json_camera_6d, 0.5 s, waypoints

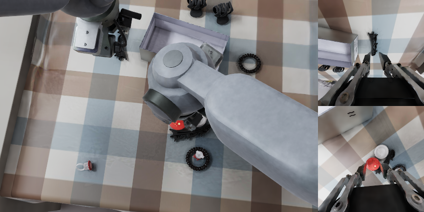R 46 29 737, 4 23 97, 81 57 -17, 43. L -95 -174 756, 5 1 100, -99 -15 6, 26. Camera 745, -1 -25 -97
{"right": {"position": [0.046, 0.029, 0.737], "rotation": [0.591, -0.790, 0.163, 0.805, 0.569, -0.167], "gripper": 0.043}, "left": {"position": [-0.095, -0.174, 0.756], "rotation": [-0.146, 0.989, -0.006, -0.988, -0.146, 0.056], "gripper": 0.026}}

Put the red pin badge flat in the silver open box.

{"right": {"position": [0.044, 0.017, 0.709], "rotation": [0.595, -0.788, 0.159, 0.803, 0.575, -0.155], "gripper": 0.033}, "left": {"position": [-0.095, -0.174, 0.756], "rotation": [-0.145, 0.989, -0.006, -0.988, -0.144, 0.057], "gripper": 0.025}}
